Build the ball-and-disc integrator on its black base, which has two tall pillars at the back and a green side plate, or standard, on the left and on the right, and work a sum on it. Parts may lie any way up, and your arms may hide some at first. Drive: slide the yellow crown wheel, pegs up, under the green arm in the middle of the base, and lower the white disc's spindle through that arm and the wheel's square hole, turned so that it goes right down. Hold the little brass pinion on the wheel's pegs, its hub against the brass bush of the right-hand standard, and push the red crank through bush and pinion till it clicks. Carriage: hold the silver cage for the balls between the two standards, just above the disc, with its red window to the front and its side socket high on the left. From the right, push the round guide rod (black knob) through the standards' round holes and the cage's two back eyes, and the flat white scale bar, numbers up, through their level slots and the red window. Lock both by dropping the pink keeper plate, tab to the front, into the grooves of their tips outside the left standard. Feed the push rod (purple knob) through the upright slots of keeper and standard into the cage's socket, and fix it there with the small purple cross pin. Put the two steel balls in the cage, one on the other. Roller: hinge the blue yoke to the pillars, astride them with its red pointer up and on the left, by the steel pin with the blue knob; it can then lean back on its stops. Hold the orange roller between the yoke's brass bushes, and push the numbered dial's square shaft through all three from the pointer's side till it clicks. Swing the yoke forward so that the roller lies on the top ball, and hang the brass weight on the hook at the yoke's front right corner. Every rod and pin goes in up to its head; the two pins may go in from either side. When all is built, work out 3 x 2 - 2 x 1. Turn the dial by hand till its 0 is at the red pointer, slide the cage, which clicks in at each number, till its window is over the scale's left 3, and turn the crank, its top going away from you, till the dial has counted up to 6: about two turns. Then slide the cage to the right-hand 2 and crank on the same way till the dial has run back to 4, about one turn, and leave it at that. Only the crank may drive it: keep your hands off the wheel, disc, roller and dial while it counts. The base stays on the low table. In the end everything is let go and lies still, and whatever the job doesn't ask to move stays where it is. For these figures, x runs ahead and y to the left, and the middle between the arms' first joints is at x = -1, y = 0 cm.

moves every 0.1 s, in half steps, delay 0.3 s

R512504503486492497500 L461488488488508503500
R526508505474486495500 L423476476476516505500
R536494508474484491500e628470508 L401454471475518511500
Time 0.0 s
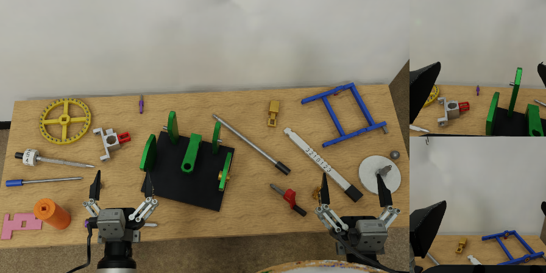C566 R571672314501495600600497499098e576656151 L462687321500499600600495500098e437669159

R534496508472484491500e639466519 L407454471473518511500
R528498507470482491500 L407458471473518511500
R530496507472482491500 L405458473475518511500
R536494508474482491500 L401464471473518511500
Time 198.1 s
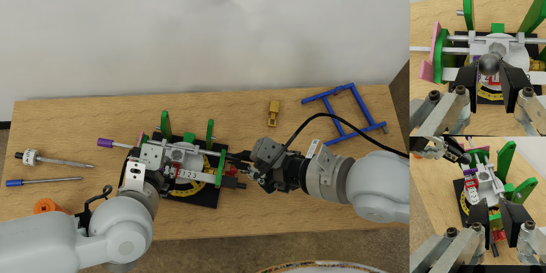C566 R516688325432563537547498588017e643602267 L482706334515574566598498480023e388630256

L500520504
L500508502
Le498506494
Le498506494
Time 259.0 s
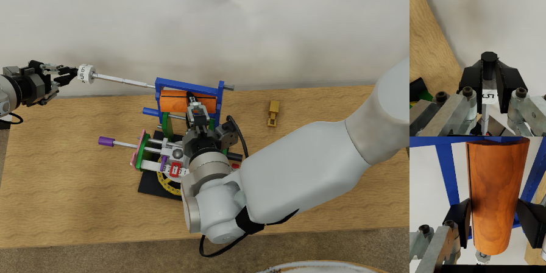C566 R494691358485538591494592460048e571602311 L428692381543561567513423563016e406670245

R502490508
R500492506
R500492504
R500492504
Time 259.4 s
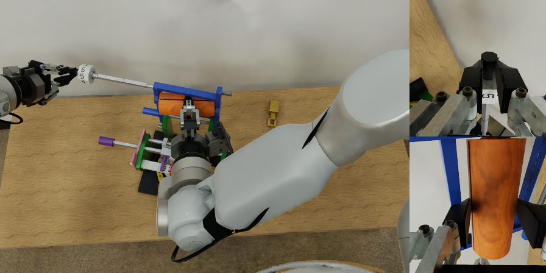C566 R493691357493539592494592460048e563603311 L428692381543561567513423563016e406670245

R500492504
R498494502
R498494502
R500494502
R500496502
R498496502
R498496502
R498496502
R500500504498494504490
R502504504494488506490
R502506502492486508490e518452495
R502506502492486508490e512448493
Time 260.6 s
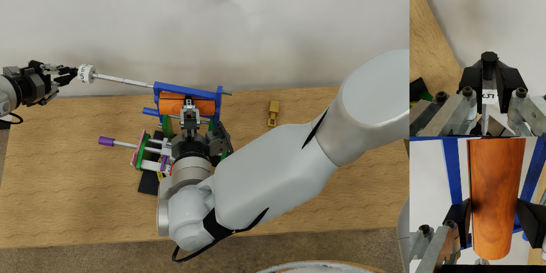C566 R493691358491539592495592461048e564601311 L428692381543561567513423563016e406670245

R502504502494484508490
R502506500492486508490
R502506500492486508490
R502506502492486510490
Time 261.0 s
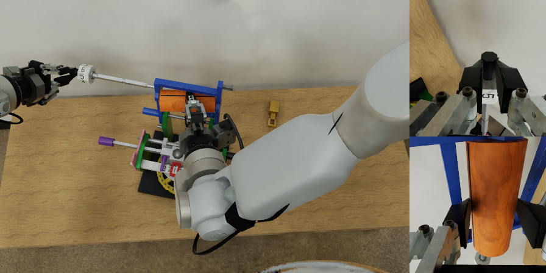C566 R493691359479542588494590456048e569594310 L428692381543561567513423563016e406670245

R502506502492486510490
R502506500492486510490
R502506500492486510490e548498492
R502508502490488509490e552504493
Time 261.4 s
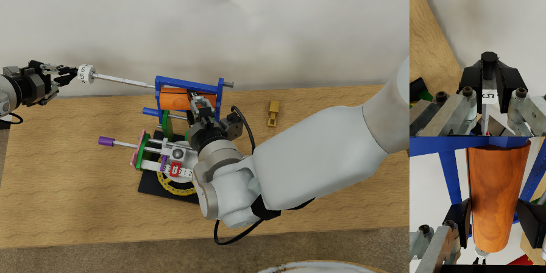C566 R493691361467544584493587451048e577589308 L428692381543561567513423563016e406670245

R502508502490488509490
R502508502492488510490
R502508500494494506490
R502508498e516508499
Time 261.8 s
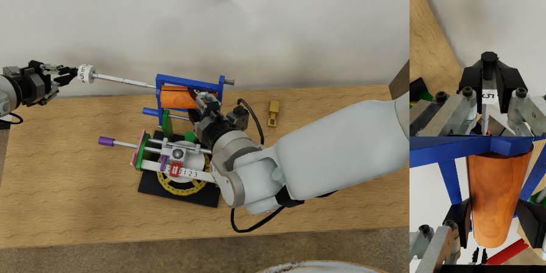C566 R494691361457545578492584447048e584588307 L428692381543561567513423563016e406670245

R500506498e512510501
R500506498
R500508498
R500508496
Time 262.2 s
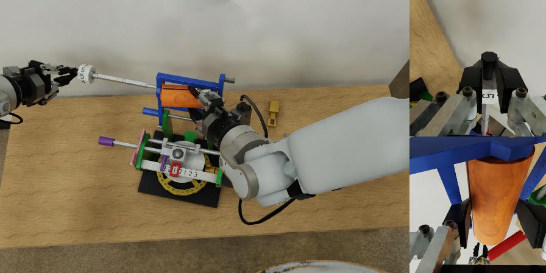C566 R494691362453545576491583445048e588587306 L428692381543561567513423563016e406670245

R500506496
R500506496
R500506496
R500504496
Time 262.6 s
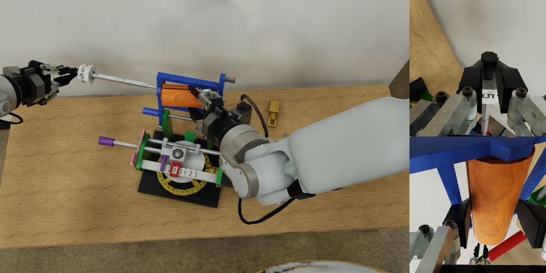C566 R494691362453545576491583445048e589588306 L428692381543561567513423563016e406670245

R500504498508500500490
R500502500518498501490
R500504500520498501490
R500504502520500501490e504552508
R500504500522500501490e506558508
R500506498520500503490
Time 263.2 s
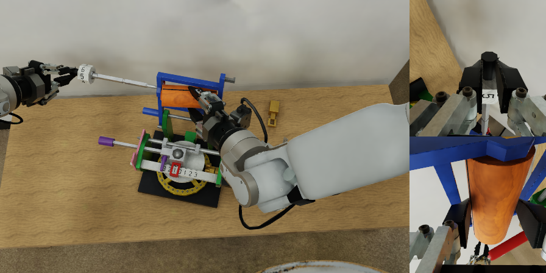C566 R494691362452539578491587451048e588592307 L428692381543561567513423563016e406670245

R500504500520500503490
R500506500522500501490
R500506498522498499490
R500506498520498499490e506556498
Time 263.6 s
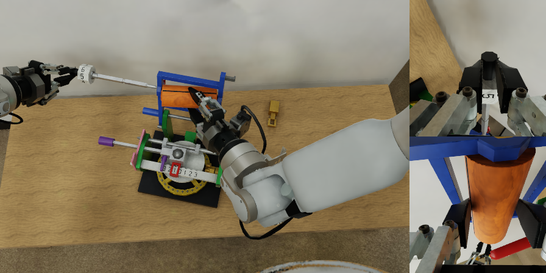C566 R494691362452524584489594466048e588603309 L428692381543561567513423563016e406670245

R500506498520500499490e512560497
R500504498520500501490
R500504498512500501490
R500506498e502514498
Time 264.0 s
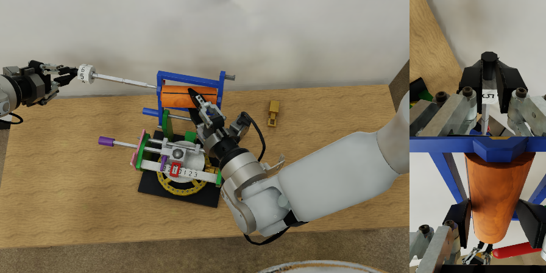C566 R494691362451512586490597480048e587611309 L428692381543561567513423563016e406670245

R498504496
R498504498
R498504498
R498504496
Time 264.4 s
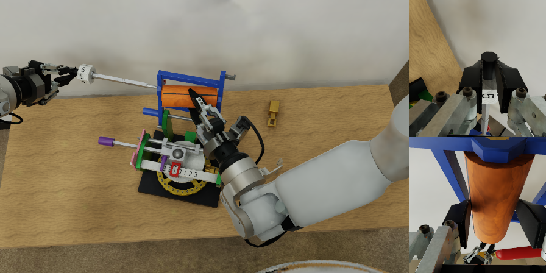C566 R494691363451505587489599488048e587617309 L428692381543561567513423563016e406670245

R500504496
R500502498
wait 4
R500500496494504498490
R498500494488508497490
R498498492486508497490
R498494492486510497490
R498492494488510497490
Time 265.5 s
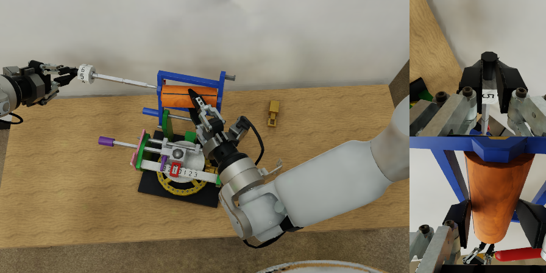C566 R494692362454510588490598484048e588617309 L428692381543561567513423563016e406670245

R496490494488510497490
R498490496488510497490
R498490496488510497490
R498492496488510497490e480470505
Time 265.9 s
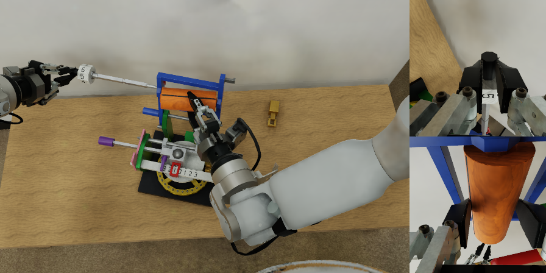C566 R493692360459519589491597476048e588615309 L428692381543561567513423563016e406670245

R496490494488510497490e470460509
R492488494490508496490
R496490494488508495490
R496492498494504500490e482472503
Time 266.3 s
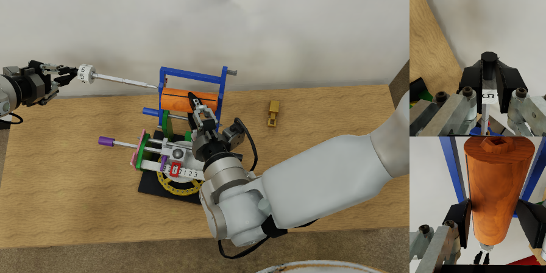C566 R494691359467529590491594467048e586612309 L428692381543561567513423563016e406670245

R496492500e482478503
hold
R504502502
hold
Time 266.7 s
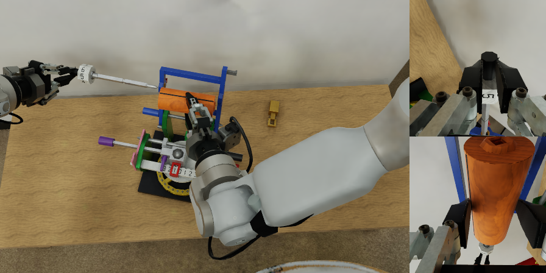C566 R492689358471534589491592462048e582607310 L428692381543561567513423563016e406670245

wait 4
R502502506500502498490
R501502512
R501502514500502500490e476474503
R501504512e470470503
R501500512
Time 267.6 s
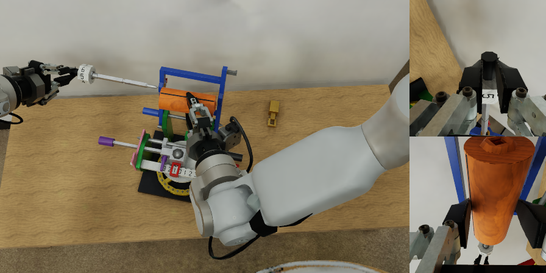C566 R493690358472535590492592462048e581606310 L428692381543561567513423563016e406670245

R503504512
R502504508
R502504508498502500490e486488499
R504504504e484486501
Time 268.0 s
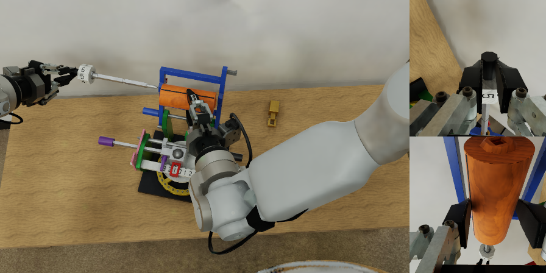C566 R493691361473535590491592462048e577602311 L428692381543561567513423563016e406670245

R502498504500502498490
R504502504
R500502506
R502502506500502498490
